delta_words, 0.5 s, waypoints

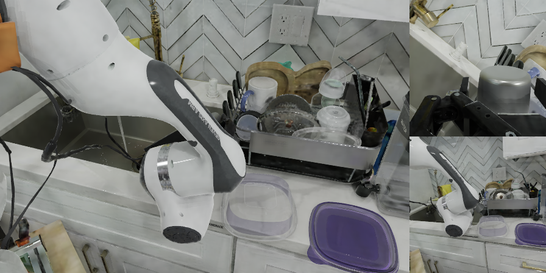R 19 460 675, 17 -2 99, 78 -61 -14, 80. Camera 569, 0 60 80, 100 0 0

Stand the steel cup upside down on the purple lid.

R left 1 up 1 tipaway 0 close 40
